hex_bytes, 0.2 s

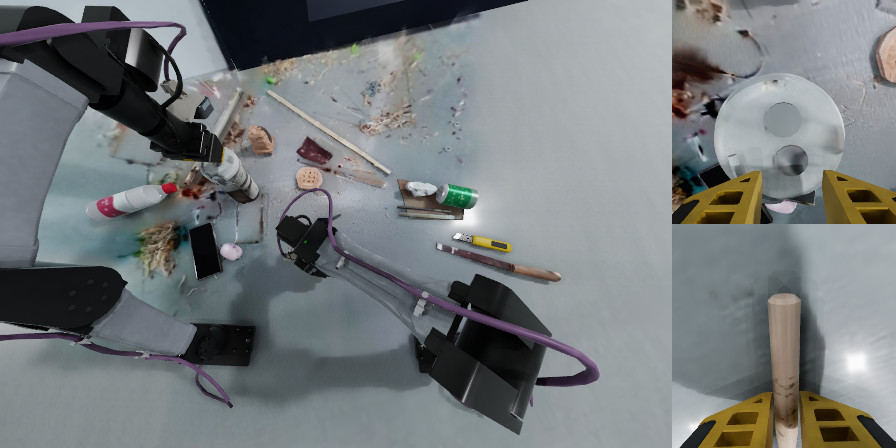R -36 557 54, 1 100 -1, 19 1 98, 10. L -295 359 267, 2 98 19, 100 0 -9, 30. Camera 571, -2 96 28, 100 2 0

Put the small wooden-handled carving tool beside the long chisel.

7FD8017F9800800800F2D7F87F87FD8027EA7EDAF2
